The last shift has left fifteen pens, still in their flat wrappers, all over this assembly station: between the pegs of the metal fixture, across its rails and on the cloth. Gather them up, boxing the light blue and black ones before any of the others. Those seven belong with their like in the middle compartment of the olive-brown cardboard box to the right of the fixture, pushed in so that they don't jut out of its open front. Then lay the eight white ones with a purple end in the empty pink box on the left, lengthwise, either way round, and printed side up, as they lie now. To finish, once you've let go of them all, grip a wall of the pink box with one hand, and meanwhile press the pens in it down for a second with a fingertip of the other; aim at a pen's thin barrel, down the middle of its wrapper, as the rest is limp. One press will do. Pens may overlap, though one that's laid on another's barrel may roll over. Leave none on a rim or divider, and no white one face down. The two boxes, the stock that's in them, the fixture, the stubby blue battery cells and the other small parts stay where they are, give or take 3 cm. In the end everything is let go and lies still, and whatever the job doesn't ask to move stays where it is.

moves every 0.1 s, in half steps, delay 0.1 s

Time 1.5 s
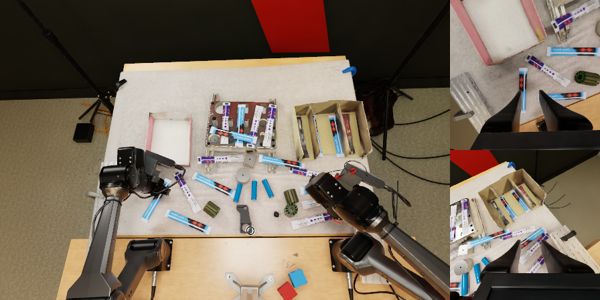C567 R567696304529582549582505443033 L431712309505599510592499461031

R506538508481548512500 L485548522462512517500
R505538509481548515500 L490536516471510512500
R505538509481548515500 L493524513480508510500
R503538510482548516500 L496510508489506506500
R503538510485548517500 L499502506495504504500
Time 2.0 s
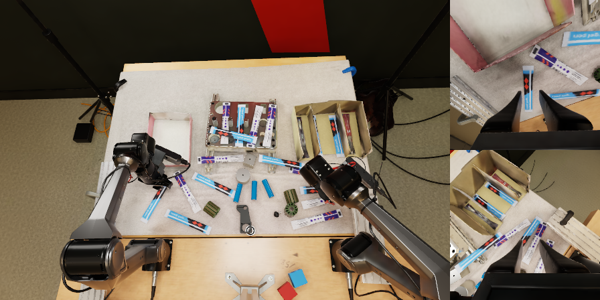C567 R568705305533591526559501419030 L429719311497600491590499457031

R501538512489548519500
R500538513490548520500 L502498503
R500538516490548520500 L502498503
R500538516492548522500
R500538516493546521500
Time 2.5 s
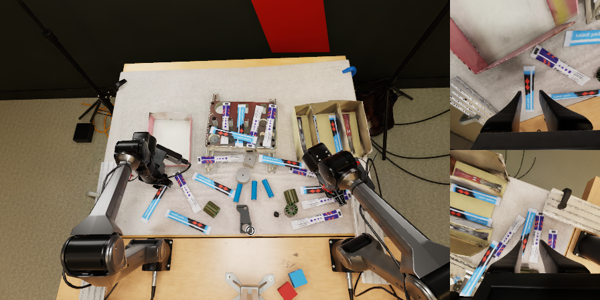C567 R568713306526597506526499404030 L429719312496599491590500456031

R500536516496544521500
R500528513498534517500
R500520510499524511500
R501514504499514506500
R501510502498508501500
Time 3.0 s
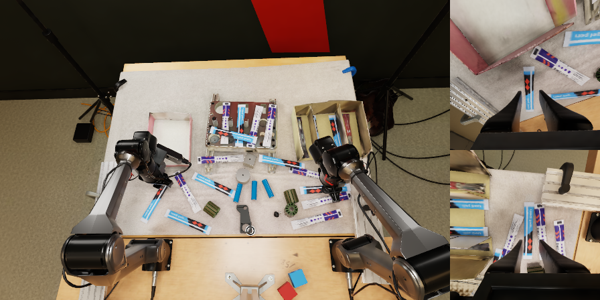C567 R568717308517599501508500400030 L429719312496599491589500455031

R503506500
R504506499
R504506499
R504506499
R503504500
